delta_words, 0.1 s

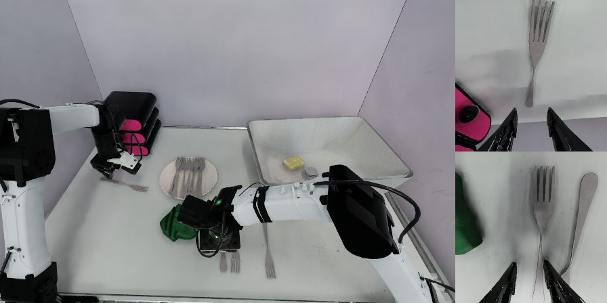R -15 662 349, -6 97 25, 100 4 6, 37. L -384 618 589, -14 99 4, -20 1 -98, 41. Camera 677, 1 66 75, 100 -2 0

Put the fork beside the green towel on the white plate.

R right 13 down 16 away 3 cw 1 tipright 3 open 1 L right 7 away 2 tipnear 2 cw 5 tipright 3 open 1
